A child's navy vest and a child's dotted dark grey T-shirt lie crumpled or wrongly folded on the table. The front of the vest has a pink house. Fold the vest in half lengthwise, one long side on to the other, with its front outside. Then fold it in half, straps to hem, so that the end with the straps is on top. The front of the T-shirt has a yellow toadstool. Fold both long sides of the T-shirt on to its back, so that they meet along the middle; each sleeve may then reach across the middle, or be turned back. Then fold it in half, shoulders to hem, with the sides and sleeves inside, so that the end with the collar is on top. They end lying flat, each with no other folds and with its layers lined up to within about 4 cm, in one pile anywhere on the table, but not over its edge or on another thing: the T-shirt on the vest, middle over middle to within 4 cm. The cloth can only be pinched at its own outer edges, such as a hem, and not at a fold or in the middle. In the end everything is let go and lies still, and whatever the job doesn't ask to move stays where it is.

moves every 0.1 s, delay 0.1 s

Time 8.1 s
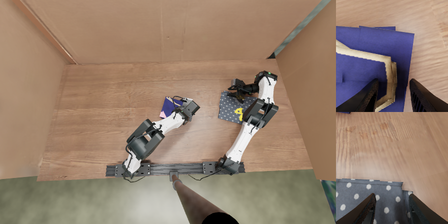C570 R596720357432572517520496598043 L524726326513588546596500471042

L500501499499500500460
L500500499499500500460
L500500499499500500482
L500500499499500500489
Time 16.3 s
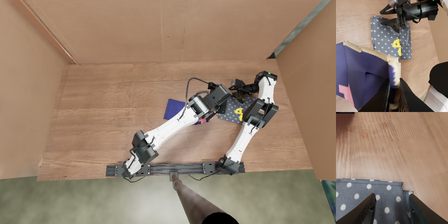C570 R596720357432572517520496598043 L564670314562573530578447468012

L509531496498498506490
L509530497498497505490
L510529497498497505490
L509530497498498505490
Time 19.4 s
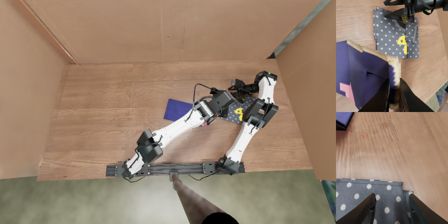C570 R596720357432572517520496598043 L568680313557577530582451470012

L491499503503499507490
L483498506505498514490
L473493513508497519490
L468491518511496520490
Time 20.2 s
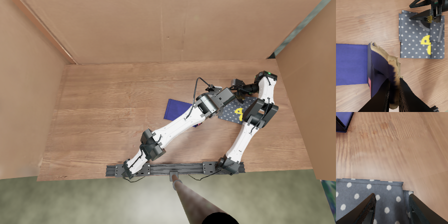C570 R596720357432572517520496598043 L555678317535586536592475471012

L447489517503496503490
L450488514503497501490
L453494512503498498490
L455504508501500497490
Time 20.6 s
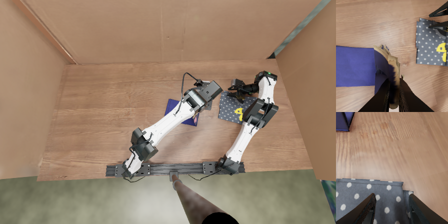C570 R596720357432572517520496598043 L541677324530586541595478476012

L455511504499501497490
L458517503498502495490
L462521501498503493490
L465523499497503492490
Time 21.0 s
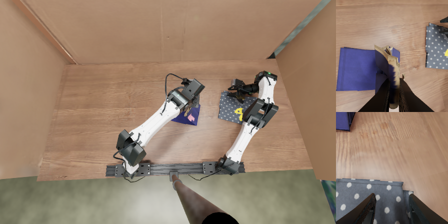C570 R596720357432572517520496598043 L528682328534584542594473478012

L466526497497503492490
L468528497497503491490
L469529496497503490490
L471530496496504488490
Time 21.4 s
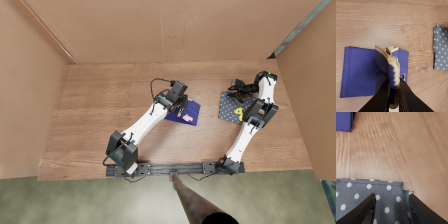C570 R596720357432572517520496598043 L517691331541582541591465479012

L472531495495504486490
L476527493495504486490
L479525491495504484490
L484520490495504483490
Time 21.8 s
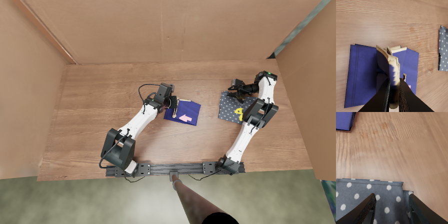C570 R596720357432572517520496598043 L508702334551577538586452482012

L486518489495504484490
L489516489495504483490
L492516488494504484490
L493519487493503485490
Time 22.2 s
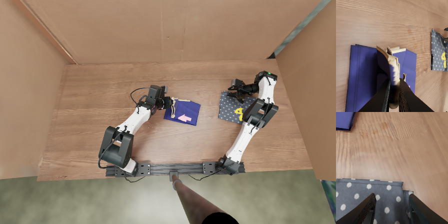C570 R596720357432572517520496598043 L504706335564567537576438481012

L495520486492503488490
L496519486491502489490
L496517487492502489490
L495517488492501488490
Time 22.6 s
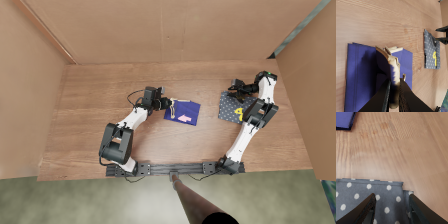C570 R596720357432572517520496598043 L503709335572559535568429481012

L494518487491501488490
L495517486491501489490
L497513486492501492490
L498510486493501495490
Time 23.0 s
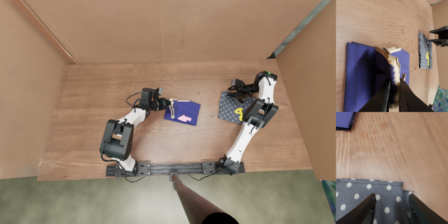C570 R596720357432572517520496598043 L502712335578553533560422483012

L498509487495501497490
L497509489495500498490
L496510489495500499490
L497507491496500499490
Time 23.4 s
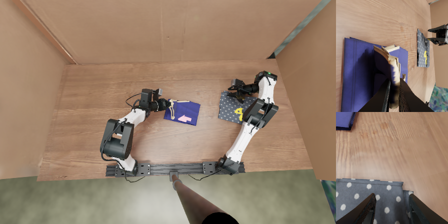C570 R596720357432572517520496598043 L502713334580551531558420484012

L498504495
L499502497
hold
hold
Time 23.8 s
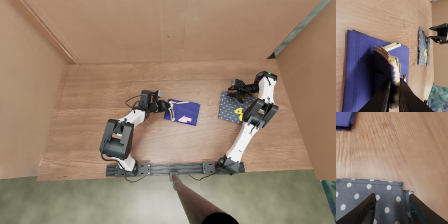C570 R596720357432572517520496598043 L502714332580552530557419487012

hold
hold
L500499501501500500529
L500499501501500500529
L500499500500500500520
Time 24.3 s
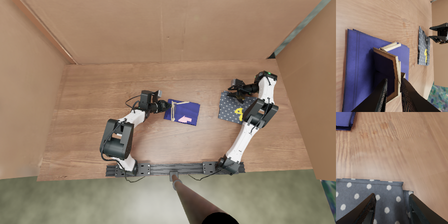C570 R596720357432572517520496598043 L502714332580552530557419487029

hold
hold
hold
L493489497501500504500
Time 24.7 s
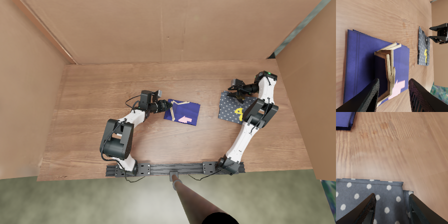C570 R596720357432572517520496598043 L502714332580551530557419487039

L485479494502500507500
L487463499507500514500
L493449509514501519500
L499462514514504522500
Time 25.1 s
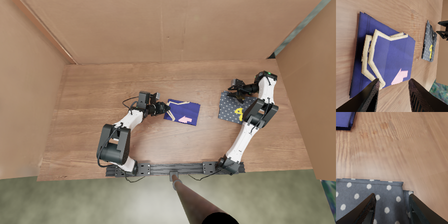C570 R596720357432572517520496598043 L497712326575561525564423495039

L501481513511506523500
L501500507505507523500
L500507505502507524500
L501511506501507524500
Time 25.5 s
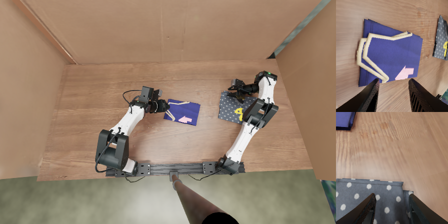C570 R596720357432572517520496598043 L496708326562575522578438490039

L501512505501508524500
L500511505500508524500
L499511505500508524500
L500508506500508524500
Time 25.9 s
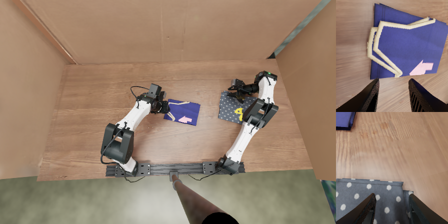C570 R596720357432572517520496598043 L495713324544589511590457488039

L500506505499508524500
L500506505499508524500
L499507506499508523500
L499508506501507519500
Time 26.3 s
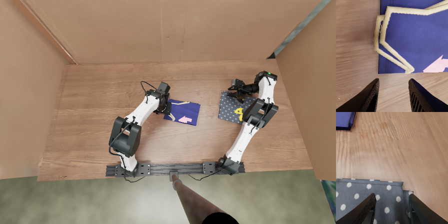C570 R596720357432572517520496598043 L495717321523597500596477484039

L500507508502505515500
L500504507503505512500
L501503507502504510500
L502503505502504510500
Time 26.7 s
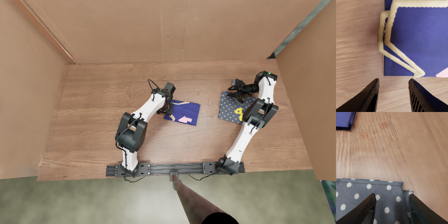C570 R596720357432572517520496598043 L494720321510599497598489481039

L503504505502504509500
L503503505502504508500
L503500506502503506500
L503497507503502504500
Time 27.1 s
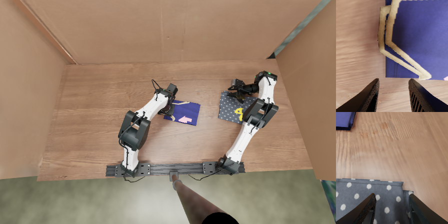C570 R596720357432572517520496598043 L494723321504600495598495479039

L504496507503502503500
L504495506503502503500
L504495506503502502500
L504497505503502502500
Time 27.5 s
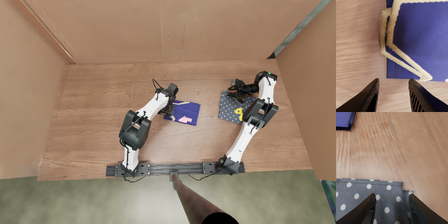C570 R596720357432572517520496598043 L494722322502600496598497478039

L502499503
hold
hold
hold
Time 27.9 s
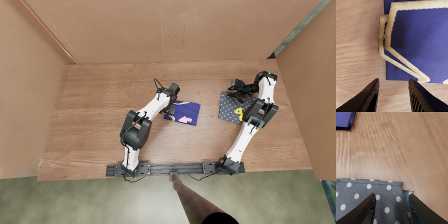C570 R596720357432572517520496598043 L495722323500600498597499477039

hold
hold
L498507497499500500486
L495512496499500500486
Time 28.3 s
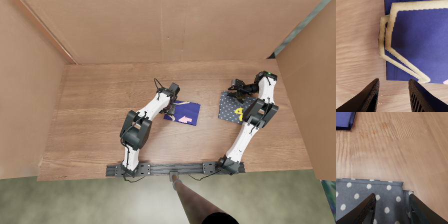C570 R596720357432572517520496598043 L495722323500600498597499477036

L493516493499501500493
L491518491
L490517489
L491513491
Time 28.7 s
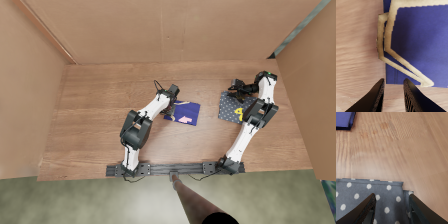C570 R596720357432572517520496598043 L494725322500600498597499476026

L492512493
L493512494
L494513495
L494512494
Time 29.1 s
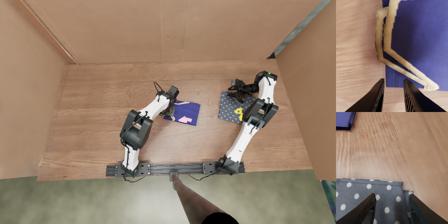C570 R596720357432572517520496598043 L494727322501600498597499476026

L493511493
L493510493
L493510493
L494509494
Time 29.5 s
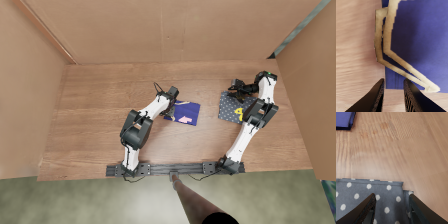C570 R596720357432572517520496598043 L494728322501600499597499476026

L493509494
L495507495
L496505496
L496504496
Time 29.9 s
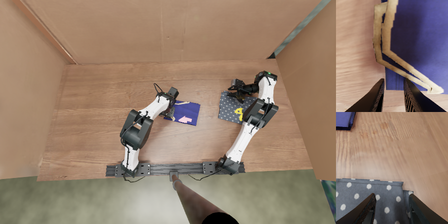C570 R596720357432572517520496598043 L494729321500600498597499475026

L496504496
L496503496
L496503496
L496503497
L496503497
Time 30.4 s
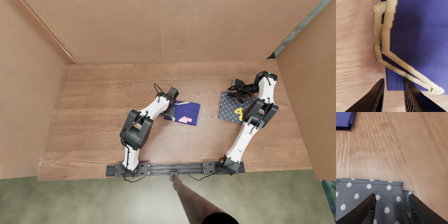C570 R596720357432572517520496598043 L494729321500600498597499475026

L497503497
L497502498
L497502498
L497502498
L497502498
L497502498
L497502498
L497502498
L497502498
L497502498498499500474
L497502498498499500474
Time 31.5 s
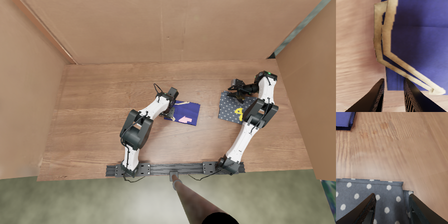C570 R596720357432572517520496598043 L493730321500600498597499475019

L498502498499499500489
L500501499499500500489
L499501499499500500489
hold
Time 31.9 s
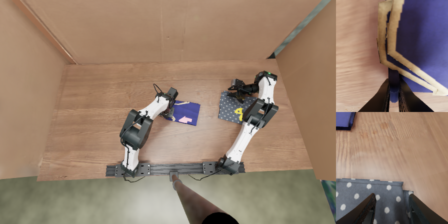C570 R596720357432572517520496598043 L493730320500600498597500475012

hold
hold
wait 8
L486498500
L471496500500499500490
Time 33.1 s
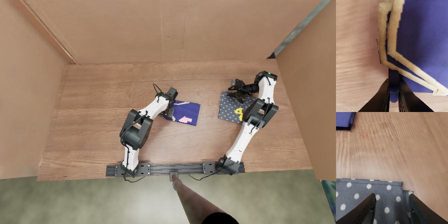C570 R596720357432572517520496598043 L493730320501600497597499475012

L464495499
L458495499
L458494499
L464494499
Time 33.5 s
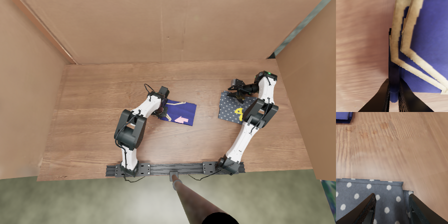C570 R596720357432572517520496598043 L481730320501600495597498478012

L463494500502501501490
L462494500503502501490
L463494500503501501490
L462494500503502501490
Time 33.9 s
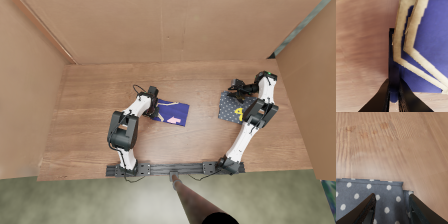C570 R596720357432572517520496598043 L469730320502600494598497479012

L461494501503502501490
L464494501503502501490
L462494501503502501490
L461494501503503501490
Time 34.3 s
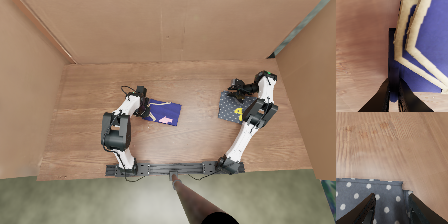C570 R596720357432572517520496598043 L456730320502600494598497480012

L464494501503503501490
L463494501503503501490
L461493501503503502490
L464493501503502502490
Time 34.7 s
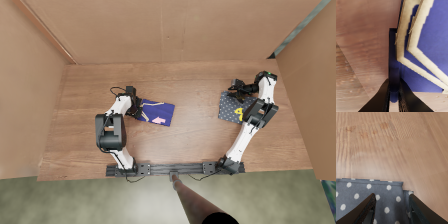C570 R596720357432572517520496598043 L444730320503600494598496480012

L462493501503502502490
L460493502503502502490
L462493503503502502490
L461493505503502502490
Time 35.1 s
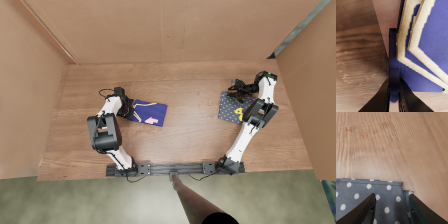C570 R596720357432572517520496598043 L431730318503600494598496481012

L459493508503503502490
L461493510504502503490
L459493509503502503490
L460493509503502503490
